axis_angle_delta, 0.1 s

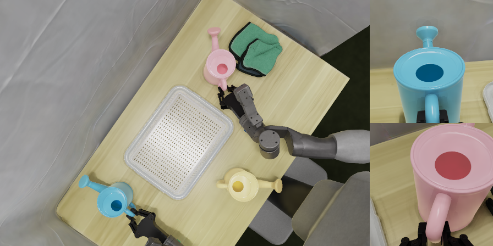R 436 -157 71, 80 -33 -50, -38 -92 0, 14. L 440 353 93, 98 -1 -21, -1 -100 0, 15. Camera 442 52 1042, 3 -4 -100, -81 -58 0

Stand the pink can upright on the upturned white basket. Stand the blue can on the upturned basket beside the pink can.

right position: 0.0 0.0 0.0; gripper: 0.0
left position: 0.0 0.0 0.0; rotation: 0.74 -0.65 0.19 0.2; gripper: 0.0
